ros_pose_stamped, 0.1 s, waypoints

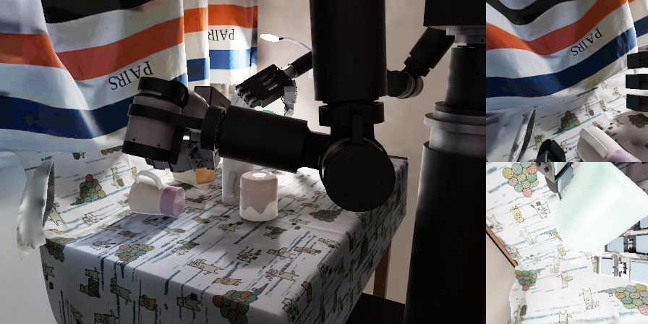R 527 -325 118, 18 -55 -82, -92 -39 6, 58, tips -109 -48 141, -131 -138 129, -101 -152 132, -67 -157 129. L 482 239 174, 96 26 -12, 28 -91 30, 114, tips -109 42 144, -160 173 129, -135 195 129, -108 214 121. Camera -87 921 377, 47 -84 -26, -87 -49 0
right_pose: {position: {x: 0.5273, y: -0.3254, z: 0.1178}, orientation: {x: 0.800, y: -0.517, z: 0.235, w: 0.192}}
right_gripper: {position: 0.0582}
right_thumb: {thumb_x: -0.1091, thumb_y: -0.0479, thumb_z: 0.1415}
right_index: {index_x: -0.1314, index_y: -0.1379, index_z: 0.1294}
right_middle: {middle_x: -0.1012, middle_y: -0.1516, middle_z: 0.1320}
right_ring: {ring_x: -0.0665, ring_y: -0.1570, ring_z: 0.1285}
left_pose: {position: {x: 0.4816, y: 0.2392, z: 0.1744}, orientation: {x: 0.718, y: 0.210, z: 0.663, w: 0.016}}
left_gripper: {position: 0.1140}
left_thumb: {thumb_x: -0.1095, thumb_y: 0.0418, thumb_z: 0.1442}
left_index: {index_x: -0.1600, index_y: 0.1732, index_z: 0.1294}
left_middle: {middle_x: -0.1349, middle_y: 0.1955, middle_z: 0.1285}
left_ring: {ring_x: -0.1083, ring_y: 0.2140, ring_z: 0.1208}

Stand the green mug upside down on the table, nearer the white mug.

right_pose: {position: {x: 0.5251, y: -0.3209, z: 0.1215}, orientation: {x: 0.765, y: -0.569, z: 0.257, w: 0.158}}
right_gripper: {position: 0.0559}
right_thumb: {thumb_x: -0.1097, thumb_y: -0.0474, thumb_z: 0.1416}
right_index: {index_x: -0.1314, index_y: -0.1379, index_z: 0.1300}
right_middle: {middle_x: -0.1010, middle_y: -0.1514, middle_z: 0.1326}
right_ring: {ring_x: -0.0664, ring_y: -0.1568, ring_z: 0.1285}
left_pose: {position: {x: 0.4821, y: 0.2400, z: 0.1740}, orientation: {x: 0.719, y: 0.210, z: 0.662, w: 0.016}}
left_gripper: {position: 0.1137}
left_thumb: {thumb_x: -0.1089, thumb_y: 0.0425, thumb_z: 0.1440}
left_index: {index_x: -0.1594, index_y: 0.1726, index_z: 0.1298}
left_middle: {middle_x: -0.1343, middle_y: 0.1947, middle_z: 0.1290}
left_ring: {ring_x: -0.1077, ring_y: 0.2133, ring_z: 0.1213}
